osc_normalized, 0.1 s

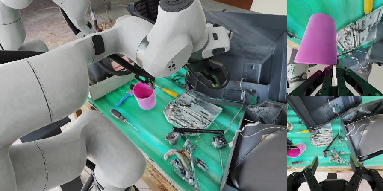R 353 -365 424, 52 -2 -85, -1 -100 2, 85. L 420 -78 185, -5 -60 -80, 91 -35 21, 5. Camera -179 -629 865, 52 53 -67, 72 -70 0

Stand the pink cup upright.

[0.000, 0.000, 0.000, 0.000, 0.000, 0.000, -1.00, 0.018, 0.012, -0.009, -0.022, 0.034, 0.001, 1.00]
